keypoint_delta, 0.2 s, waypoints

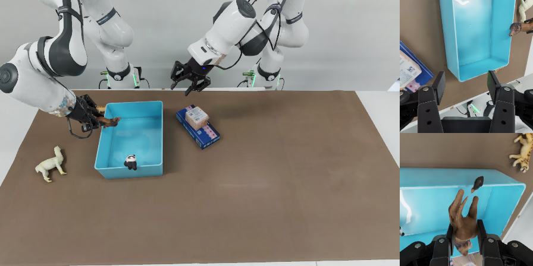R -350 694 555, 27 90 35, -21 -30 93, 30. L -56 600 625, -55 83 -5, -83 -55 -3, 56. Camera 873, 2 81 59, 100 -3 0

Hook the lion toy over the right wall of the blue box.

R499503494494489532506506475 L500500500504502500496498500
